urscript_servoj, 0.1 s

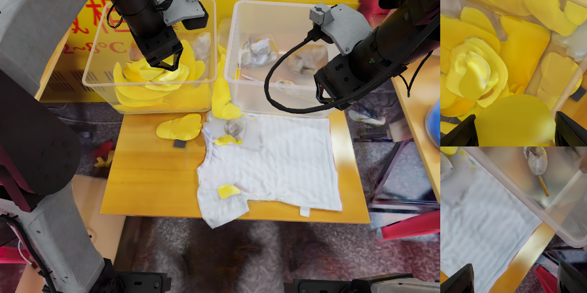R joints 10 89 90 -71 0 -28, 337 -172 220, 34 6 -94, 59 -79 17, 64. L joints -10 117 119 -77 4 51, 438 140 191, 25 -12 -96, -86 -49 -16, 57. Camera 48 9 551, 45 3 -89, 4 -100 -2
servoj([0.1762, 1.5468, 1.5649, -1.2305, 0.0043, -0.4925]) # right
rq_move(89) # right
servoj([-0.1806, 2.0382, 2.0840, -1.3416, 0.0731, 0.8825]) # left
rq_move(106) # left

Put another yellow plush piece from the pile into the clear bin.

rq_move(87) # right
servoj([-0.1229, 2.1732, 2.2715, -1.3818, 0.1448, 0.9595]) # left
rq_move(116) # left
